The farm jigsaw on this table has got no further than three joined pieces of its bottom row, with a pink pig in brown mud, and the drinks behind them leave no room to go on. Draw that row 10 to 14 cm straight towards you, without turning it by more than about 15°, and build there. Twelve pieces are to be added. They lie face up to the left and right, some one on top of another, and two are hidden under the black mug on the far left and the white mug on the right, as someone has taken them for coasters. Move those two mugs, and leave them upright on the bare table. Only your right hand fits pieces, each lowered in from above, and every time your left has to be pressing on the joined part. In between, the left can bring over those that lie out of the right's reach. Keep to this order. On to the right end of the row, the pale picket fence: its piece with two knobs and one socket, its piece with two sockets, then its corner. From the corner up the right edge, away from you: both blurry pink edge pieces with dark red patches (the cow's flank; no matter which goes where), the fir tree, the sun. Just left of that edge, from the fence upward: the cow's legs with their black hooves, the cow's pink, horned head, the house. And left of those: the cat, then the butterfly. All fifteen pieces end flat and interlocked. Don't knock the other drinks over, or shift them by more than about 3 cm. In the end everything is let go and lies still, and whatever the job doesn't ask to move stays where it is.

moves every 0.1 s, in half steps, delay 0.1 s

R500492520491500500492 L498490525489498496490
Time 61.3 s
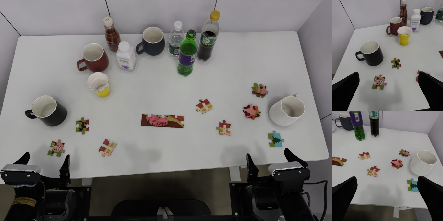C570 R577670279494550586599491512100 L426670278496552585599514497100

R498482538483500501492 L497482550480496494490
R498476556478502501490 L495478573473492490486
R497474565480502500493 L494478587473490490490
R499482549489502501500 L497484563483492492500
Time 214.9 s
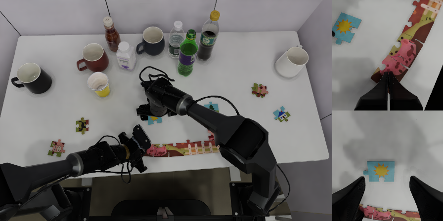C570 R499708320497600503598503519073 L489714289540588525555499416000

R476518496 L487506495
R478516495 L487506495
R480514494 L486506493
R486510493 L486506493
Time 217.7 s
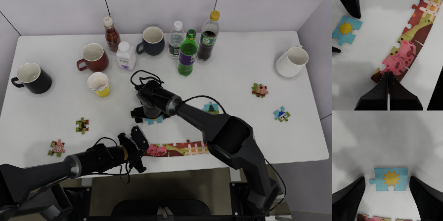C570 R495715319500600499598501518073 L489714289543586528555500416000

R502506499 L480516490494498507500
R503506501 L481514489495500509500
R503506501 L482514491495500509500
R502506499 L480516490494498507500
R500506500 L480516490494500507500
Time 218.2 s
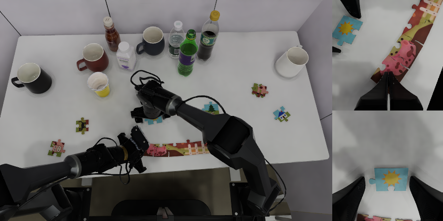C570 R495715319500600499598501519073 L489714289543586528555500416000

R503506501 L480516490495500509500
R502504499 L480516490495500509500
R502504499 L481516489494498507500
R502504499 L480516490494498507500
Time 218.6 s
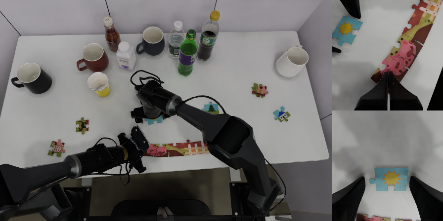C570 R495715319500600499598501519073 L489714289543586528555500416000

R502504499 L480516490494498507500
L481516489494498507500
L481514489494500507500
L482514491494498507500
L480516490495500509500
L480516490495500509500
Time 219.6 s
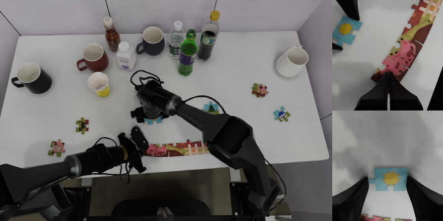C570 R495715319500600499598501519062 L489714289543586528554500416000

R513462505504502505494 L481516489494498507500
R527452511507502506494 L480516490494498507500
R548450522508502507490 L480516490494500507500
R565450536508506507490 L481516489494500507500
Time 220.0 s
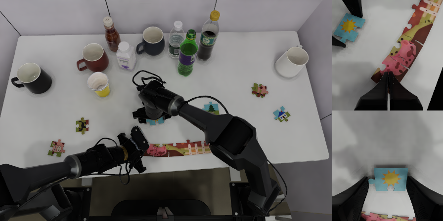C570 R499713318500600498598500519062 L489714289543586528555500416000

R553460533507504506504 L481516489495500509500
R554466534507504506490 L481514489495498509500
R560472538507504506493 L480516490494498507500
R568472541506506504493 L480516490493498508500
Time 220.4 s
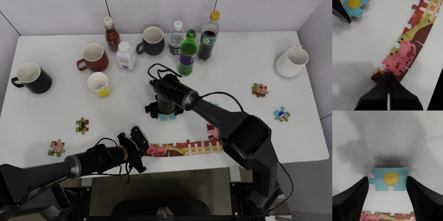C570 R510711322500600498599500517062 L489714289543586529555500416000

R573474543506506504492 L480516490494500507500
R575474542506506504490 L480516490495500509500
R575474542508506503490 L480516490495500509500
R575474542508506503490 L481516489494498507500
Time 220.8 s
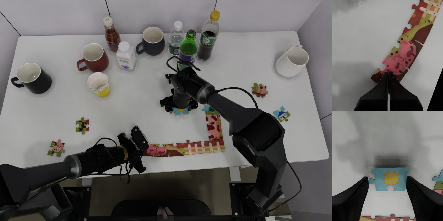C570 R524711328501600496599499513062 L489714289543586528555500416000

R575474542506506504490 L480516490493498508500
R576474544506504504490 L480516490493498508500
R572478541507504501490 L480516490495500509500
R563480535507504501490 L480516490495500509500
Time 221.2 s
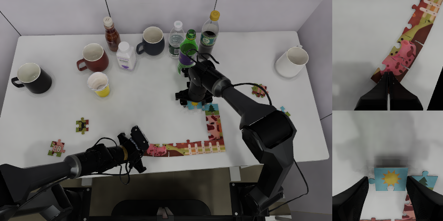C570 R535711333501600496599499510062 L489714289543586528555500416000

R551482529508504503490 L480516490495498509500
R541482527508502503490 L481516489495500509500
R533480524508502503490 L480516490493500508500
R518478520510500502490 L480516490493500508500
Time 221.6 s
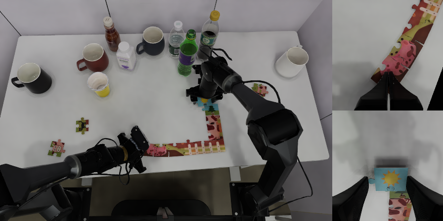C570 R544712336501600495600499508062 L489714289543586528555500416000

R513484518510502502490 L480516490495500509500
R510488517508502503490 L481516489495498509500
R513490518508502503490 L480516490493498508500
R515492517507500501490 L480516490493498508500
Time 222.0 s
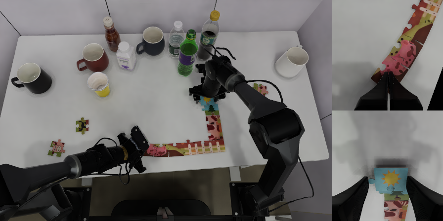C570 R546713337501600495600499508062 L489714289543586528555500416000

R514494516507502501490 L481516489495500509500
R514496516507502501490 L481516489495498509500
R509492515507502501490 L480516490493498508500
R507488514507500501490 L480516490493498508500
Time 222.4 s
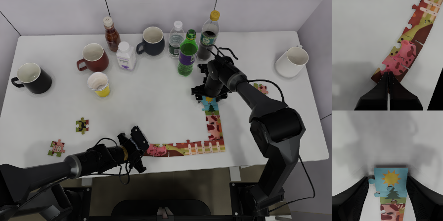C570 R548714338501600495600500507062 L489714289543586529555500416000

R503486512507500501490 L481516489495500509500
R501484513507500501490 L481516487495500509500
R501484513507500501490 L480516490494498507500
R501484513507500501490 L480516490494500507500
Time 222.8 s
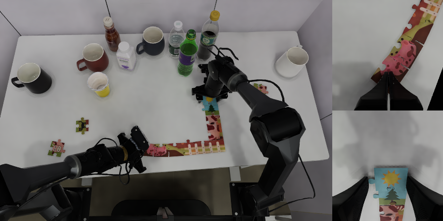C570 R548715338501600495600500507062 L489714289543586529555500416000

R503486512507500501490 L481516489493500508500
R501486511507500501490 L481516489494500507500
R502488508 L480516490495500509500
R500492504 L480516490495500509500
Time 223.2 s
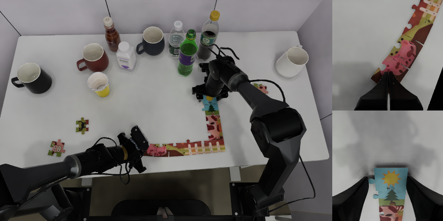C570 R548714339500600497600500507062 L489714289544585528555500416000

R501496502 L481516489493498510500
L481516487493498510500
L481516489493498508500
L480516490493500508500
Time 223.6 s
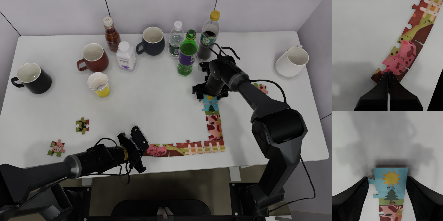C570 R548713339500600498600500507062 L489714289543586528555500416000

L480516490495500509500
L481516487495500509500
L481516487493498510500
L480516490493500510500
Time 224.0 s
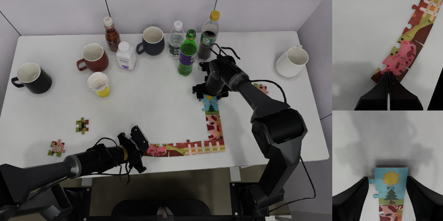C570 R548713339500600498600500507062 L489714290543586529555500416000

L480516490493500508500
L481516487495500509500
L481516487495500509500
L480516490493498508500
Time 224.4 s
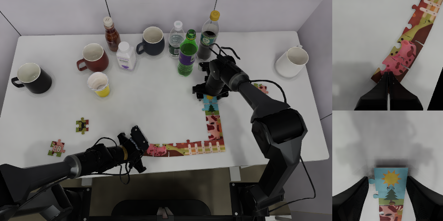C570 R548713339500600498600500507062 L489714290543586529555500416000

L480516490495500509500
L481516487493500510500
L481516489493498508500
L480516490493498508500
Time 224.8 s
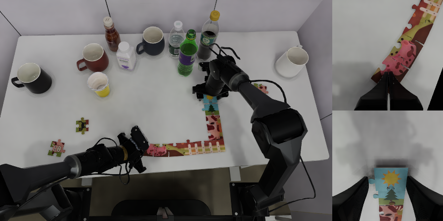C570 R548713339500600498600500507062 L489714290543585528555500416000

L481516487495500509500
R504502498 L481516487495500509500
R506506495 L480516490493498508500
R505508496 L480516490493500508500
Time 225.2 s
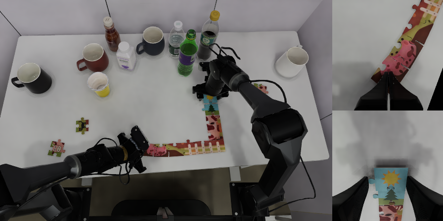C570 R549713339500600499600500507062 L489714290543586529555500416000

R503510496 L481516487495500509500
R502508499 L481516487495500509500
R500506500 L480516490493498510500
R502504499 L480516490495500509500
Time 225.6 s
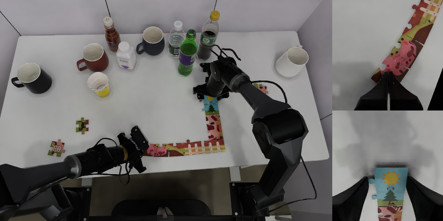C570 R549714339500600499600500507062 L489714290543586529555500416000

R501504497 L481516487493500508500
R501506497 L481516487493500508500
R499508498 L481516487495500509500
R499512498 L481516487495500509500
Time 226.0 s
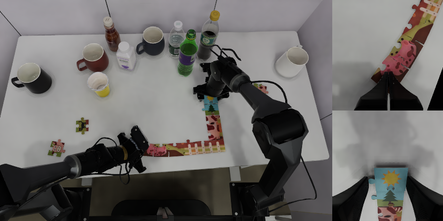C570 R549714339500600499600500507062 L489714290543585528555500416000

R499516498 L480516490493498508500
R501514497 L480516490493498508500
R501512497 L481516487495500509500
R501510497 L481516487495500509500
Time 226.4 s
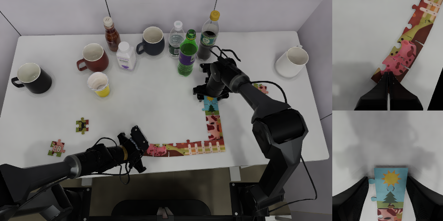C570 R549715339500600500600500507062 L489714290543585528555500417000

R499508498 L480516490493498510500
R501508497 L480516490493500510500
R501506497 L479516488493500508500
R499506498 L481516487494500507500
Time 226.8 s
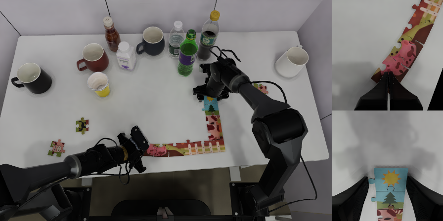C570 R549715339500600499600500507062 L489714290543585529555500416000

R499506498 L481516487495500509500
R499506498 L481516489493498510500
R501506497 L480516490493498508500
R499506498 L480516490493500508500
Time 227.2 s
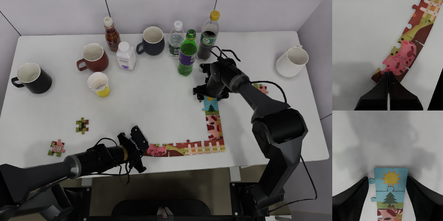C570 R549715339500600499600500507062 L489714290543585529555500416000

R499504498 L481516487495500509500
R499504498 L481516487495500509500
R500504500 L480516490493498510500
R500504500 L480516490493500510500
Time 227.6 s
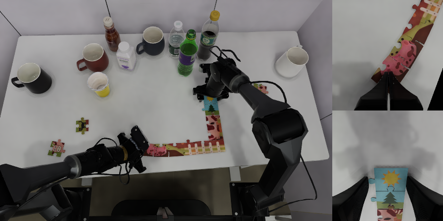C570 R549715339500600499600500507062 L489714290543585529555500416000

R499504498 L481516487493500508500
R500502500498500501514 L481516487494500507500
R500498500498500501513 L481516487495500509500
R500498500497500499508 L481516487493500510500
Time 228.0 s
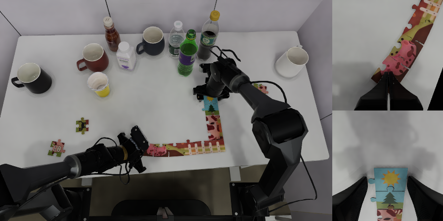C570 R550715339500600499600500507073 L489714290543585528555500416000

L481516489494498507500
R497484499 L480516490495500509500
R497468499 L481516487493500510500
R517460503500504500500 L489500492493500508500
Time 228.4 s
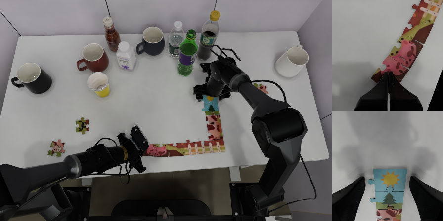C570 R550715339500600498600500507073 L489714290543585529555500416000

R536452505501508502500 L497486495493500508500
R561456511503514501500 L489476494490494507514
R577458517505518502500 L482466495491488504506
R573464519505516502500 L483460501493484499500
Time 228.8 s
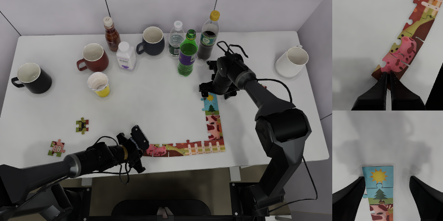C570 R558712341501600497600499501073 L486714287537590524556499417007

R575470518505516502500 L489456510496480495500
R578472516505518502500 L491456513497480493505
R584474518505518502500 L489460514497478493505
R560472514505514502500 L495466513500484491500
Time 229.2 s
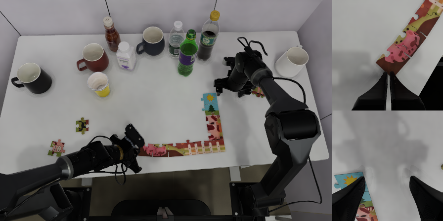C570 R572711343500600497600499490073 L482711287533592523564496424004

R558474515504512500500 L494470511498482492505
R565476516503514501500 L491474513498478492505
R577478517503518501500 L484476512497474493500
R561482511503514501500 L488478512499480494500
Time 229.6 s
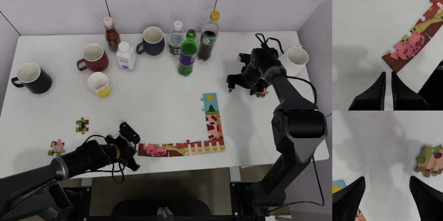C570 R583710346500600498598499482073 L479709288532592523573492432008

R561484511503514501500 L485482509497480495500
R567486515503514501500 L480484509497478495500
R578488516503518501500 L476484509496474495500
R570496513501516502500 L470486507493468494508
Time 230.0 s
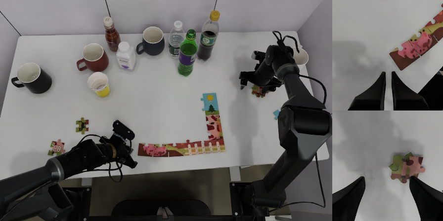C570 R594711348500600498596499474073 L476709288529593523580490441008

R559506512501514502500 L464486508493464494508
R532502507503508501500 L460486510491462495507
R513492505 L460486510491460495500
R502484508 L460486508491460495506
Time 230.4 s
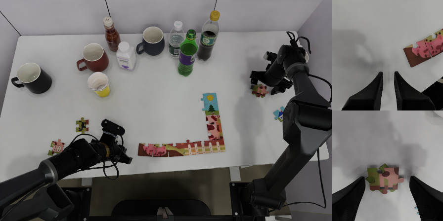C570 R602714348500600496595499468073 L469709289525594523589487457018

R499482507 L460486508491458495505
R499482507 L460486508494458496506
R499482507 L460486508494458496500
R499484507 L458486509494458496506
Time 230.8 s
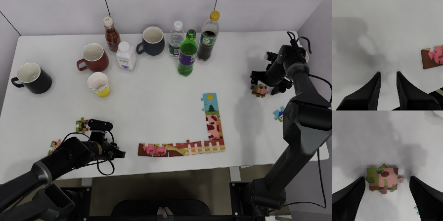C570 R602714348500600497595499468073 L461708289519596522597485482027

R500486504 L458488509494458496500
R499488503 L457488507494458496505
R501492502 L457488507495458498500
R500496500 L457488507495458498506
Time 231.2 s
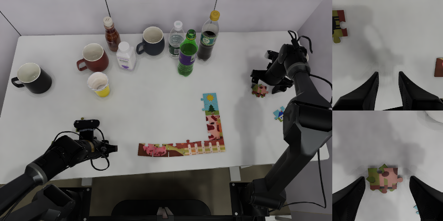C570 R602712349500600498595499468073 L454708290514597520599485503033

L458488509495458498505
L458488509495458498506
L458488509496458497500
L459486511496458497506
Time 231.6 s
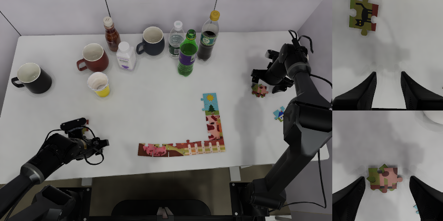C570 R602712349500600499595499468073 L446709290508598517596488527041

L459484512496458497500
L461484512496456497506
L462484513498456496500
L460484514498456496506
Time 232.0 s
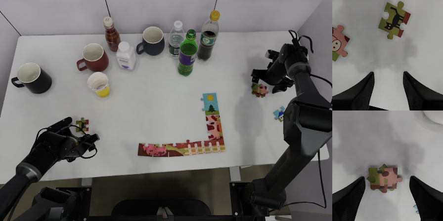C570 R602712349500600499595499468073 L437709290503599513585491552049

L460486514498458496500
L460486514496458497505
L460486514496458497500
L458486513496458497506
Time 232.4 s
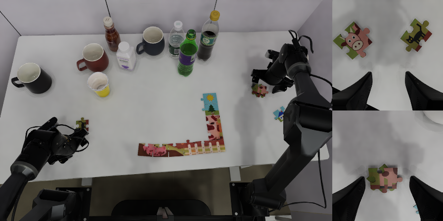C570 R602712349500600499595499468073 L430708291501599510570492571056

L458488513495458498505
L458488513495456498506
L458488513496456497500
L458490513496456497506
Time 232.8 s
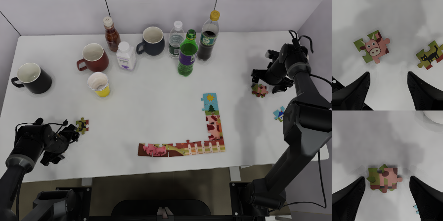C570 R602712349500600499595499468073 L422709291500600503551497586064

L458492513497458499500
L471492514499470498500
L474492515499474498500
L474494515500476500500
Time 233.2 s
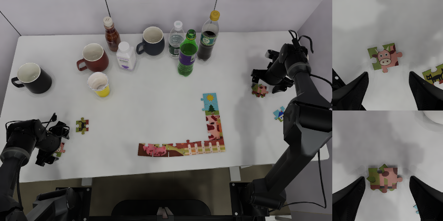C570 R602712349500600499595499468073 L416709291500600500534500594068

L474494515500476500500
L477494513502478499500
L482496513502484499506
L486500513503488501506
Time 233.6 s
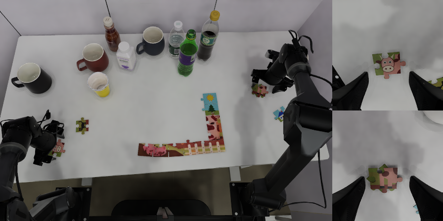C570 R602712349500600499595499468073 L412710291501600497524503597071

L489502514504488500500
L488504517504488500500
L490502516504490500500
L493498514505494502500
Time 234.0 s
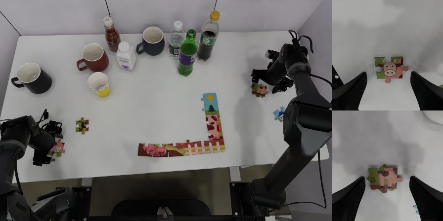C570 R602712349500600499595499468073 L411712291502600495519505598073

L496494515507496501500
L495494513507496501500
L495494513507498501500
L497494512505498502500
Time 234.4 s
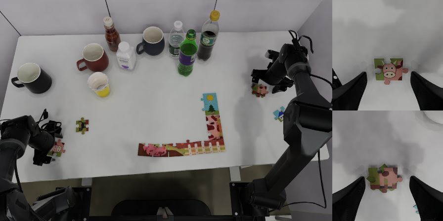C570 R602712349500600499595499468073 L411712291502600495518504598073

L498494510
L498494510
L497494508
L498496505
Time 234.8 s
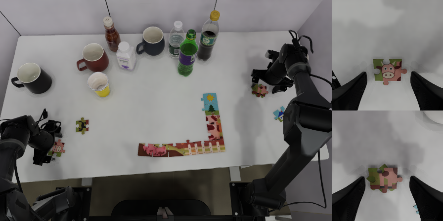C570 R602712349500600499595499468073 L411712292501600497517503599073

L499496503
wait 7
R497506499 L500508500
R496510497 L498514501
R496514497 L498518501
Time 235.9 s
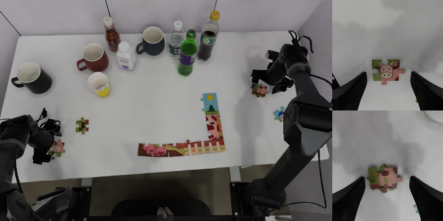C570 R602712348500600498595499468073 L410711293501600498516501599073

R496514502 L499524498
R495514503502498499500 L501528493
R495512503 L501524493
R497508504 L500518491
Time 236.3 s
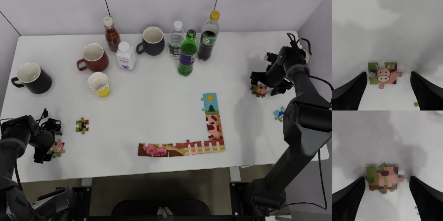C570 R601714348500600498595499468073 L410713294500600500516500599073

R498506505 L502514490
R498504505 L502512490
R498504505 L502512490
R498504505 L502512490
